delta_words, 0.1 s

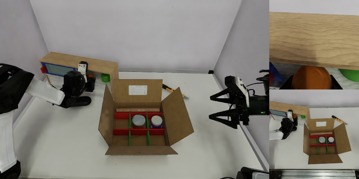R 269 404 367, -85 42 32, -35 0 -94, 85. L -230 557 699, 17 28 95, 99 -1 -17, 52. Camera 678, 1 67 74, 100 -2 0

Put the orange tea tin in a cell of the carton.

R right 0 tipaway 0 open 1 L left 1 up 8 near 42 tipaway 1 close 16
